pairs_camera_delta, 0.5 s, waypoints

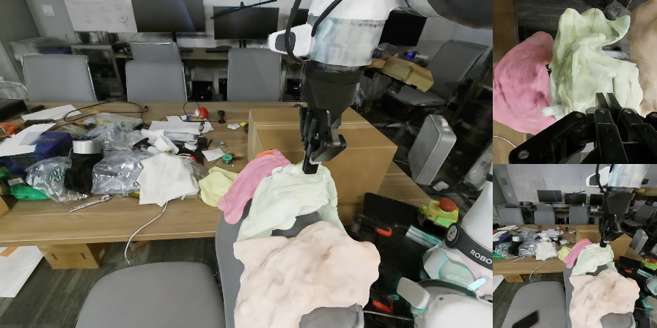R 108 3 407, -4 81 58, 11 58 -81, 6. Camera 665, 3 -82 -58

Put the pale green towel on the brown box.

position x=+14 y=-153 z=-70 rotation rx=-0.3 ry=+0.4 rz=-0.3 grip=-6
